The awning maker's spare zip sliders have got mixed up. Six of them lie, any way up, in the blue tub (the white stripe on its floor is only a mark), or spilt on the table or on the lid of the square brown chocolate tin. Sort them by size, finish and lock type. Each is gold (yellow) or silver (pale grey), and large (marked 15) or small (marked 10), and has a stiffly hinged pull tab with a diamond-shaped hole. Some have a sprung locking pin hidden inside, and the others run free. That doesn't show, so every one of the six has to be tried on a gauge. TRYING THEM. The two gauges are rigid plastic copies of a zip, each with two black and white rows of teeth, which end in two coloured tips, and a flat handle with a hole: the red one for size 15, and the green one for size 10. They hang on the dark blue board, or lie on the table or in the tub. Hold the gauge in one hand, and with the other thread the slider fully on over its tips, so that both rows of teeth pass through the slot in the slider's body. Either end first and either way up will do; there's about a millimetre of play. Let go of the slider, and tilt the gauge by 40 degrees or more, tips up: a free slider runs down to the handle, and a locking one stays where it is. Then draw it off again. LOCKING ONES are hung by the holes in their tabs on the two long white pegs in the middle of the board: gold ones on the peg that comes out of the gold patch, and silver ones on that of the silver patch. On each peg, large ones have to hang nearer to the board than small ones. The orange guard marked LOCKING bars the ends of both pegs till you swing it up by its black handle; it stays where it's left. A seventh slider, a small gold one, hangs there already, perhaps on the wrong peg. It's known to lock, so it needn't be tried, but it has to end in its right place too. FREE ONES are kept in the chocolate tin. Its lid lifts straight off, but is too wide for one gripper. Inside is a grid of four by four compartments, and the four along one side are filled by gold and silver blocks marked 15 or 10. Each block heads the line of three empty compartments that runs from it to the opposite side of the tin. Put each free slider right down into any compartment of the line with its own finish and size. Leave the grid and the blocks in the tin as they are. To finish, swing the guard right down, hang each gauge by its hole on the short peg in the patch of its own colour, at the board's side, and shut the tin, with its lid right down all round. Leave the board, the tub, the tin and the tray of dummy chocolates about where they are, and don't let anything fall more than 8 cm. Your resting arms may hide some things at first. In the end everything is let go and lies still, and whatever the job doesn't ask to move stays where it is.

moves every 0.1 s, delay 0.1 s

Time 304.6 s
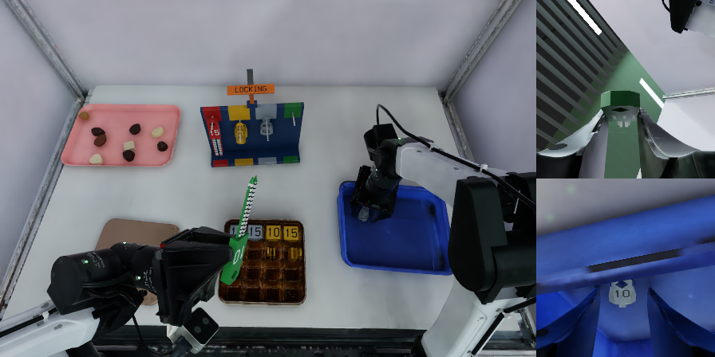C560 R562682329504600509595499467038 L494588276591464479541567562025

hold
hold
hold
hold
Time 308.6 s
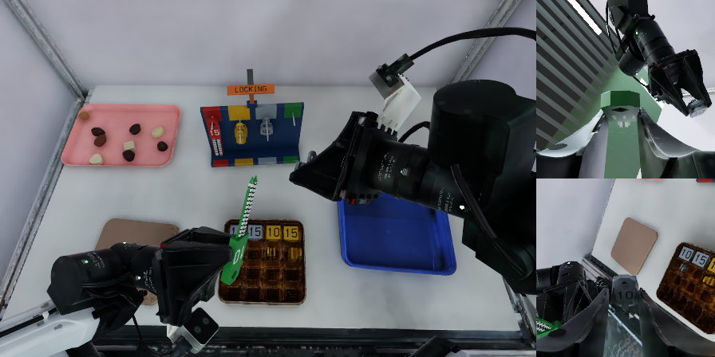C560 R512587305425537555562569537022 L494588276591464479541567562025

R475421490524494521490
R478434488522495519490
R483444487519495517490
R491458490516498514490
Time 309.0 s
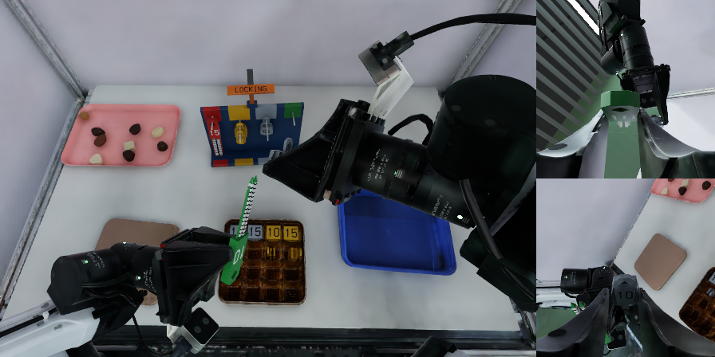C560 R504576301418521554551570550022 L494588276591464479541567562025

R495467490513499512490
R496474489512499510490
R496475489511499510490
R497475490511499510490
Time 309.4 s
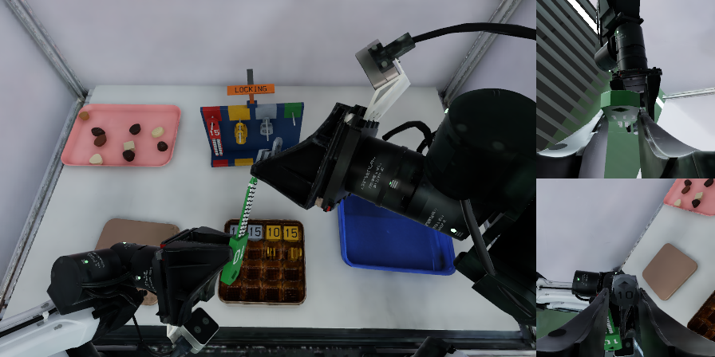C560 R501573299417514554547569555022 L494588276591464479541567562025

R499475492510499509490
R500474493509499509490
R501472494509499509490
R501472494508498508490
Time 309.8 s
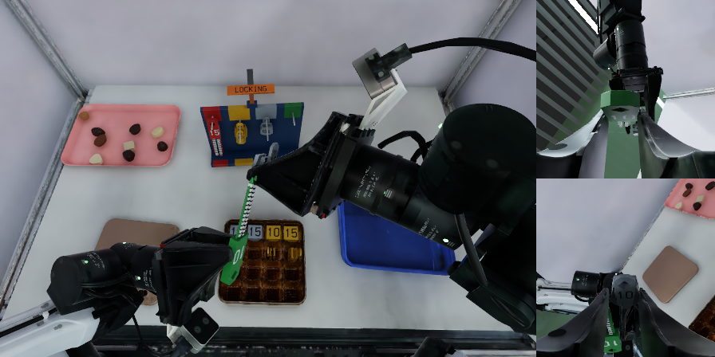C560 R500574298417512554547568556022 L494588276591464479541567562025

R501472493508498508490
R501472493508498508490
R501473494508498508490
R501475494507498507490
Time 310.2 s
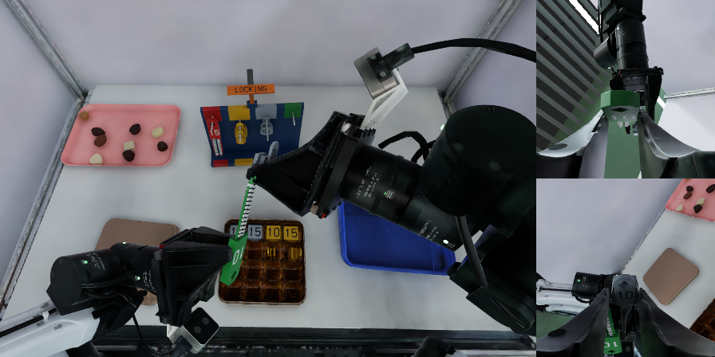C560 R500573298417510555546568557022 L494588275591464479541566562025

R500481495506498506490 L501502501
R499488496503498503490 L502502501
R499497499
R498504501
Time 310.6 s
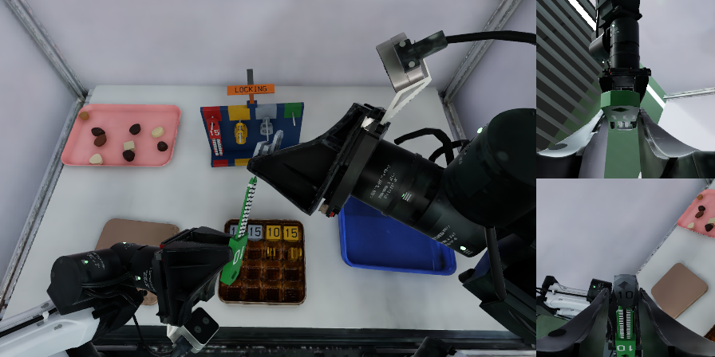C560 R501566297416500554540567562022 L494588276591464479541567562025

R498505502
R499506502
R499507503498500498490 L499498499
R499508503498501498490 L499498499
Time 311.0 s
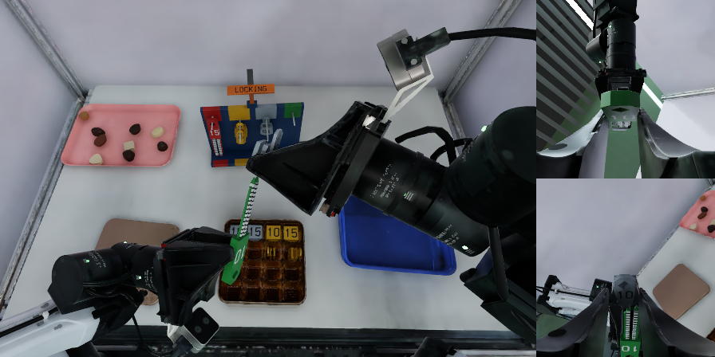C560 R500565296416499554539567563022 L495589276591465479540568562025

R499507503498501498490
R500506502
R501505502 L499498499
R501503501 L499498500
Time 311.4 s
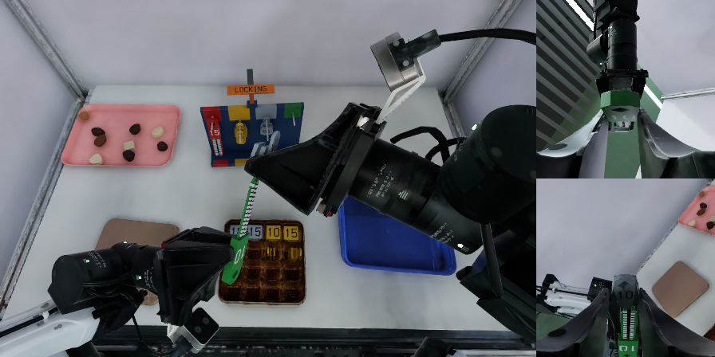C560 R500567297415501553540567562022 L495589276591465479540568561025

hold
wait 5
R501502499
R501505498499500499490
R500506497
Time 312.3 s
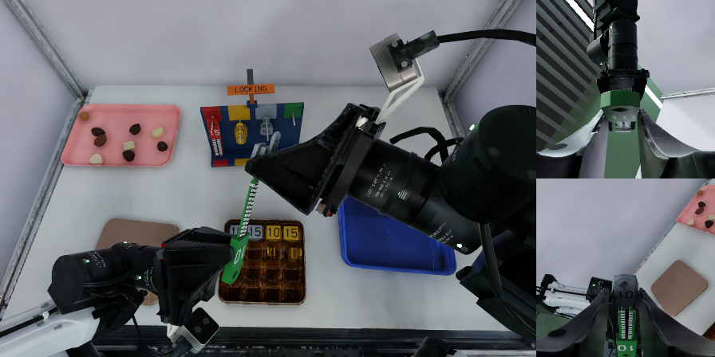C560 R500567297416502554541567562022 L495589276591465479540568561025

R500506495499498499490
R499507495
R499508494
R499508494
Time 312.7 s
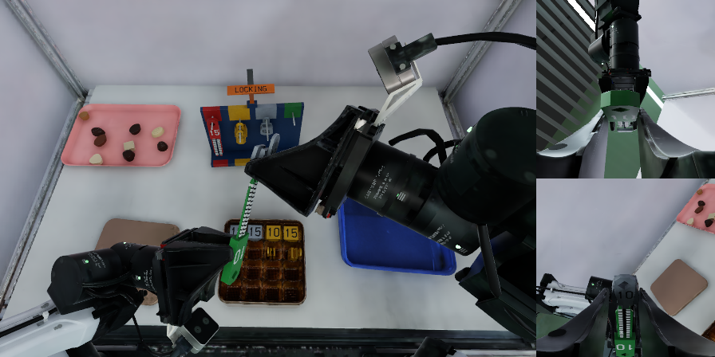C560 R500568297416503554541567561022 L494589276591464479541567562025

R499507493
R500505494499498499490
R500505494
R499506495
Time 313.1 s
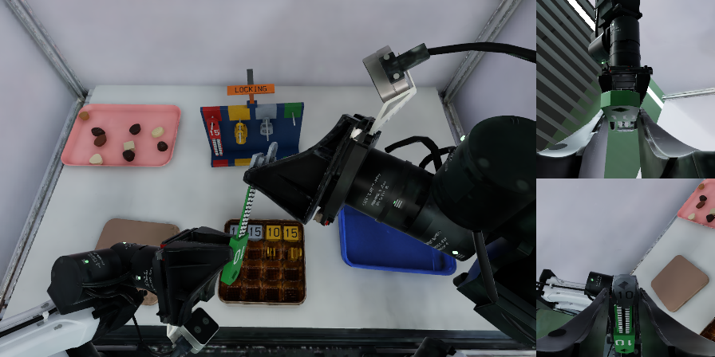C560 R499569295415504553541568561022 L494589276591464479541567562025

R498507494
R498508494
R499508494
R499508495499501501490
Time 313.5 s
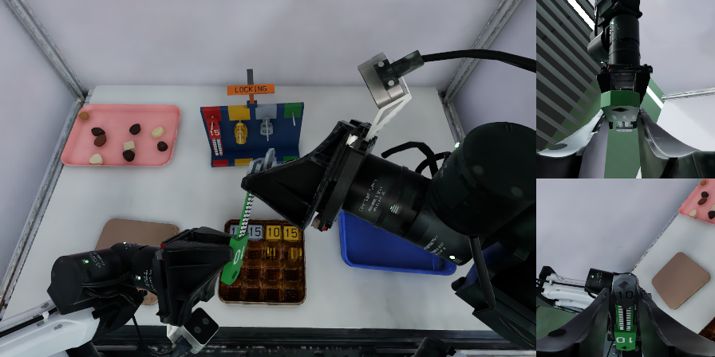C560 R499571294414505551540568561022 L494589276591464479541568561025

R499507495
R499506496
R499506497
R499505498
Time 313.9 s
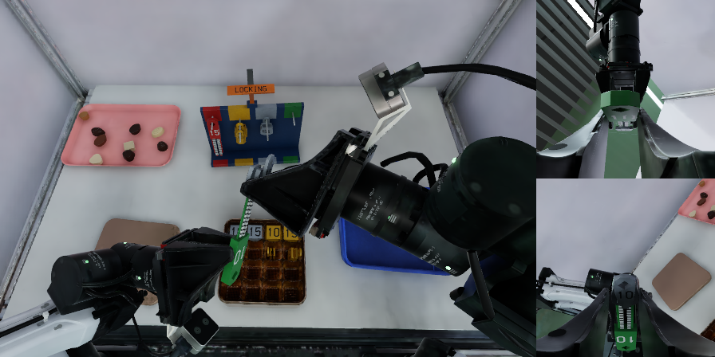C560 R499572293415504553541568560022 L494589276591464479541568561025

R499505498
R499505498
R499505498
R499505498
R499505498
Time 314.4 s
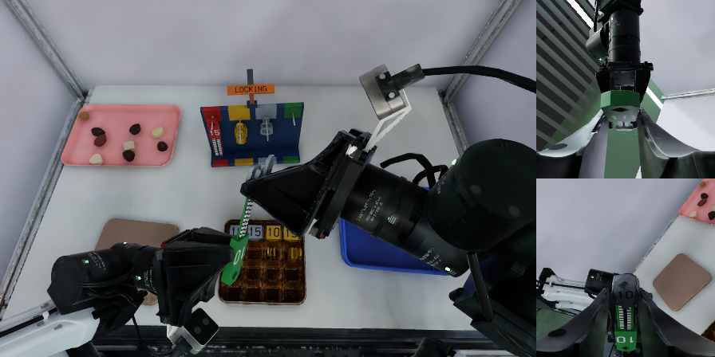C560 R499572293415503553540569561022 L495589276591464479541568561025

R499504498
R499503499
R500503499
R500503499
